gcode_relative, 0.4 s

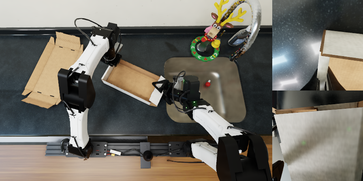R 292 -102 68, 42 73 -55, -29 -46 -84, 96. L 441 140 50, 0 7 -100, -45 -89 -6, 9. Camera 90 1 780, 26 1 -96, 0 -100 -1

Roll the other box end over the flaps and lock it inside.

T1 G91 G1 X-2.6 Y-10.0 Z-19.5 A-3.4 B3.0 C-3.1 S95.7
T2 G91 G1 X0.4 Y-0.1 Z0.0 A0.0 B0.0 C0.0 S0.0
